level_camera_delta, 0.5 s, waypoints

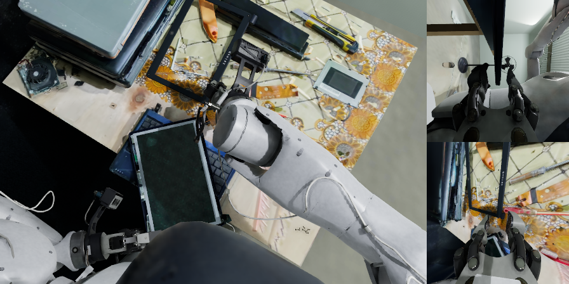R 18 755 334, -16 72 67, 87 43 -25, 36. L -117 819 24, 98 1 18, 1 -100 0, 37. Camera 843, 0 96 27, 100 0 0

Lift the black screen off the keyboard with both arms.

R529488369499468573499 L503500501500500500499
